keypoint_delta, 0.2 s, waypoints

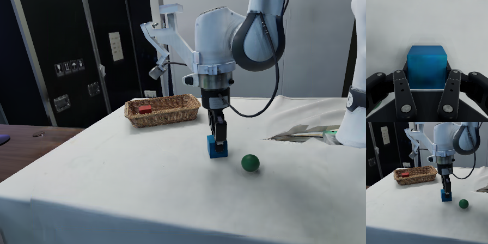R 70 319 598, 0 100 0, -5 0 100, 50. Camera 350, -3 38 93, 100 9 0

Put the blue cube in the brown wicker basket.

R500491502497500539501500460
